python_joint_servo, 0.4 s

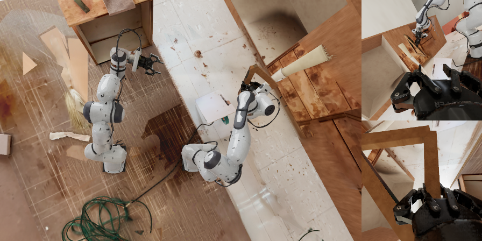R joints -1 -26 -37 -136 28 145 -74, 469 -618 431, 71 8 -70, -19 98 -9, 42. L joints -10 29 3 -96 -85 81 -26, 569 -43 382, -31 -95 0, -82 26 -51, 67. Camera -7 0 1842, 15 -12 -98, -1 -99 12
right.servo_j([-0.025, -0.454, -0.638, -2.367, 0.484, 2.531, -1.286])
right.gripper.move(0.042)
left.servo_j([-0.168, 0.507, 0.045, -1.684, -1.489, 1.416, -0.449])
left.gripper.move(0.067)

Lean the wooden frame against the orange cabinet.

right.servo_j([-0.051, -0.341, -0.682, -2.296, 0.489, 2.589, -1.215])
right.gripper.move(0.002)
left.gripper.move(0.066)
